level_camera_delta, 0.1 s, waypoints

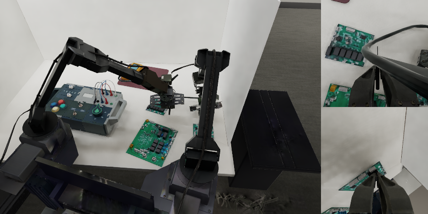R 220 795 651, 20 73 -65, 75 -54 -38, 0. L 43 757 725, 17 90 39, 98 -14 -11, 7. Camera 819, 0 72 69, 100 0 0

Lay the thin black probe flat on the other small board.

R500504500501501500500 L528494474502504501493
